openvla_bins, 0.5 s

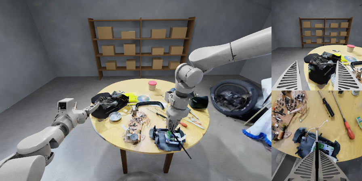R 197 216 612, -2 84 55, 96 -15 26, 7. L -282 78 637, 1 -28 96, 100 0 -1, 118. Base. Camera 590, -1 -86 -51

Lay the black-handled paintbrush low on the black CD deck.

99 136 119 129 183 159 4 128 128 128 128 128 128 251 128 128 128
